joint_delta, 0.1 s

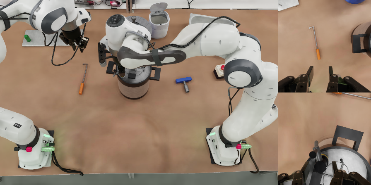R joints 26 22 41 -96 -14 111 -26, 299 40 269, -1 0 -100, 99 13 -1, 49. L joints -21 -18 -17 -125 -4 106 -19, 366 247 362, 0 0 -100, -27 -96 0, 35. Camera -288 -23 1250, 42 -2 -91, -2 -100 2

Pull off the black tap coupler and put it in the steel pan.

R504509494480489529508501 L500500500500500500500499
